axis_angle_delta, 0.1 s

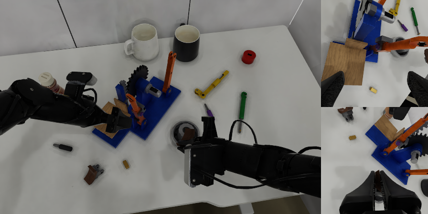R 241 -57 130, 48 60 -64, 83 -7 56, 7. L 323 110 135, 20 -58 -79, -47 -76 44, 100. Camera 24 15 687, 50 -4 -86, -8 -100 0

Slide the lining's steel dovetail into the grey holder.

right position: 0.9 0.6 -0.4; rotation: 0.74 0.51 -0.44 13.1; gripper: 0.0
left position: 0.0 0.0 0.0; rotation: 0.12 -0.72 -0.68 0.1
